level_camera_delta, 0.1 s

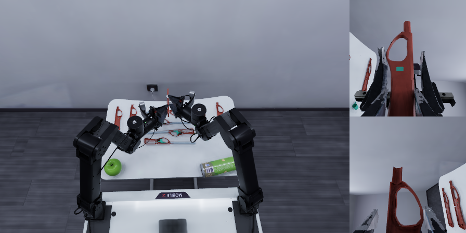R -33 819 563, -73 4 68, 0 100 -5, 54. L -45 818 509, 68 5 73, 0 -100 7, 29. Camera 996, -1 87 50, 100 1 0

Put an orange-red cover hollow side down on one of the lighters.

R500500500500500500502 L500496500501500499487
